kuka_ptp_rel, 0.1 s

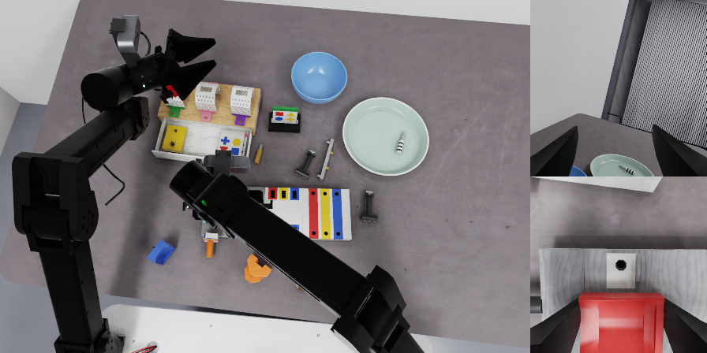R joints 56 135 119 -64 13 51, 308 91 39, 26 2 -96, 7 -100 0, 60. L joints -1 136 94 89 68 -59, 522 136 258, 24 -93 27, -95 -18 25, 56. Camera 144 5 763, 31 3 -95, 9 -100 0

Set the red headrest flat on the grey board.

R: PTP_REL {A1 -0.18, A2 0.33, A3 0.22, A4 -0.24, A5 -0.36, A6 -0.08}
R: GRIP(72.5)
L: PTP_REL {A1 0.12, A2 -3.54, A3 -4.29, A4 -5.81, A5 0.04, A6 3.05}
